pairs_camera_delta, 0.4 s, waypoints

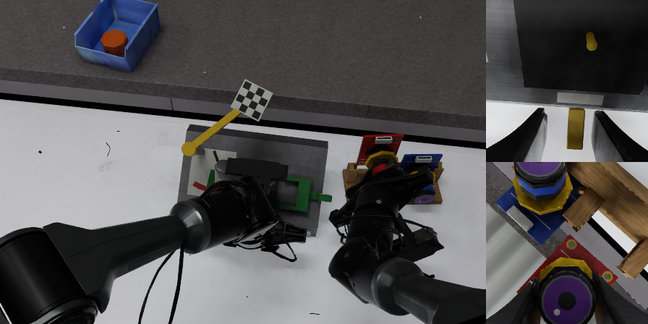R 212 17 799, 31 -50 81, -71 45 54, 34. L 15 113 828, 5 25 97, 99 13 -8, 32. Camera 758, 0 -58 -81

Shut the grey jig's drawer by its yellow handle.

R: position x=+0 y=+0 z=+0 rotation rx=-0.2 ry=-0.1 rz=+0.0 grip=-34 | L: position x=-11 y=-4 z=-46 rotation rx=-1.4 ry=-1.3 rz=+0.6 grip=+2
